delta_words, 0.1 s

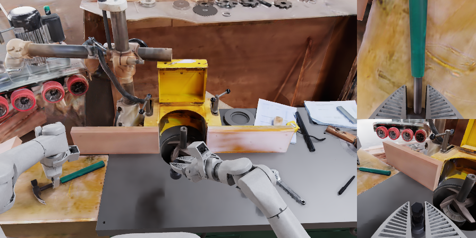R 2 863 706, -57 57 59, 71 -1 70, 24. L -502 997 714, -28 95 13, 51 26 -82, 35. Camera 1030, 1 67 74, 100 -1 0

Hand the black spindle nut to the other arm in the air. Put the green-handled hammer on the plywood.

R right 0 close 24 L right 2 up 6 near 2 tipaway 0 open 2
